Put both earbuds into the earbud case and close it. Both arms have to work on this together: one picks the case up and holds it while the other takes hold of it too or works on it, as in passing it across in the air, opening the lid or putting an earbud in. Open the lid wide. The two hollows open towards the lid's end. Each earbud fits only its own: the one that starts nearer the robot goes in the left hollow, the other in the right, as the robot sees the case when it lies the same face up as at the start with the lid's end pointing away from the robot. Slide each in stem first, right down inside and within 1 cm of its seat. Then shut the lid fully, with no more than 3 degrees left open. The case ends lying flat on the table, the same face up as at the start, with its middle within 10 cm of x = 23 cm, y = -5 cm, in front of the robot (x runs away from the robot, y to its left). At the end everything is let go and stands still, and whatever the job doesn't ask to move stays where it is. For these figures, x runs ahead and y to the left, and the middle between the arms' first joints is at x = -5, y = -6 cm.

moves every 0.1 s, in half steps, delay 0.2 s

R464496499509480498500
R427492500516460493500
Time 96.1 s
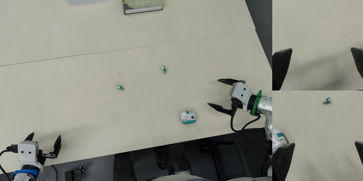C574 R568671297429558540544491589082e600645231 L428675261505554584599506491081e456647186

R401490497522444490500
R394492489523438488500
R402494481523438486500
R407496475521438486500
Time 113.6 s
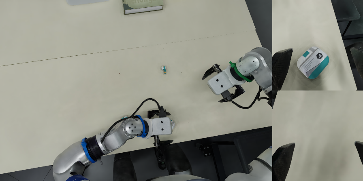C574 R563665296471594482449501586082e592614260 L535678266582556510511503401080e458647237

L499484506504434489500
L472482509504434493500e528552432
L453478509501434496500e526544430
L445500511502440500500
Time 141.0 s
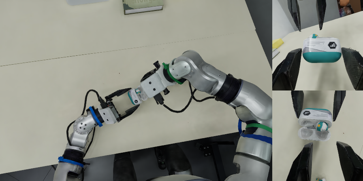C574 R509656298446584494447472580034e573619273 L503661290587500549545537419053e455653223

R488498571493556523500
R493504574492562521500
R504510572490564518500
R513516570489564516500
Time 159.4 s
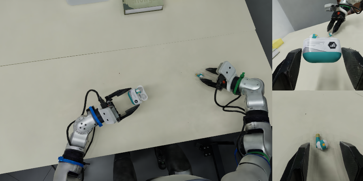C574 R567687319432558546557501582039e588648252 L503661290587500549545537419053e455653223

R495522497
R495518497
R495512495
R495508495
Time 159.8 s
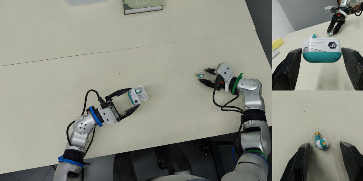C574 R566689319432558546557501582039e586648253 L503661290587500549545537419053e455653223

R495508495498498500495
R495508495498498500495
R495508495498498500490
R495508495498498500490
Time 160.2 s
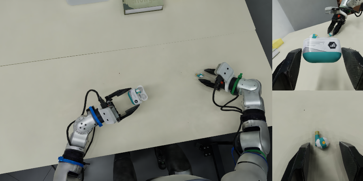C574 R566689319432558546556501583036e586649253 L503661290587500549545537419053e455653223

R496506497498500500490
R498506498498500500490
R500506498498502500490
R500506498498502500490
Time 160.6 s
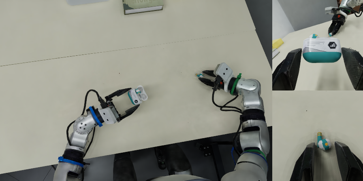C574 R565689319431557545555500583023e586649253 L503661290587500549545537419053e455653223

R502506498498502500491
R502506498498502500495
R502506498498500500495
R500506498498502500495
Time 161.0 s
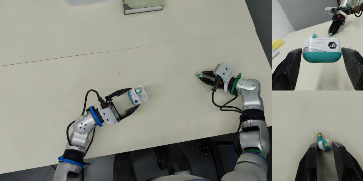C574 R565689319431557545555500583018e586649253 L503661290587500549545537419053e455653223

R501504496498500500505
R501504496
R501504496
R501504496
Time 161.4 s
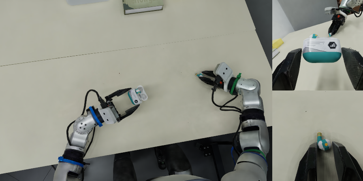C574 R565689319432557545555500583018e586648253 L503661290587500549545537419053e455653223

R501504496
R501506496
R501504496
R495458497500496498500
R486412497503494496500
R445382501516476493500
R406370512530462494500
R388386498533450488500
